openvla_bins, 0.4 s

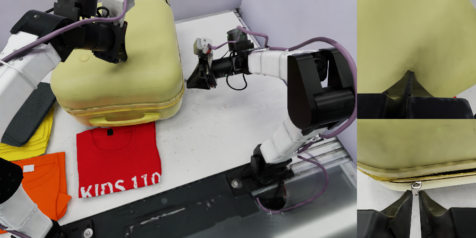R 36 -119 764, -94 15 31, 3 -87 49, 8. L -147 -174 636, 38 -21 90, 88 38 -28, 0. Camera 719, -1 -49 -87

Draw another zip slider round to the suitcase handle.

128 152 117 130 152 171 0 128 128 128 128 128 128 0
